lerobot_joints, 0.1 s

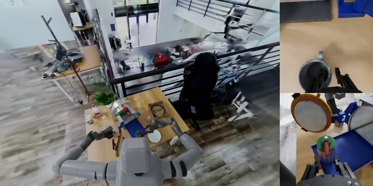R joints 35 51 -50 -89 38 0 70, 355 -70 210, -16 92 -37, 99 17 0, 32. L joints -52 81 89 -97 -50 13 -29, 374 322 48, 34 -47 -82, -81 -59 0, 27. Camera -65 -12 1292, 65 0 -76, -2 -100 -1
{"right_j1.pos": 35.0, "right_j2.pos": 51.5, "right_j3.pos": -49.6, "right_j4.pos": -89.0, "right_j5.pos": 38.2, "right_j6.pos": -0.4, "right_j7.pos": 69.6, "right_grip.pos": 45, "left_j1.pos": -52.4, "left_j2.pos": 81.5, "left_j3.pos": 89.2, "left_j4.pos": -97.4, "left_j5.pos": -50.1, "left_j6.pos": 12.9, "left_j7.pos": -28.9, "left_grip.pos": 38}

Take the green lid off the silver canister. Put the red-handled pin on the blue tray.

{"right_j1.pos": 35.0, "right_j2.pos": 51.5, "right_j3.pos": -49.6, "right_j4.pos": -88.9, "right_j5.pos": 38.1, "right_j6.pos": -0.3, "right_j7.pos": 69.6, "right_grip.pos": 44, "left_j1.pos": -53.4, "left_j2.pos": 83.2, "left_j3.pos": 88.6, "left_j4.pos": -99.1, "left_j5.pos": -50.2, "left_j6.pos": 14.2, "left_j7.pos": -30.0, "left_grip.pos": 39}
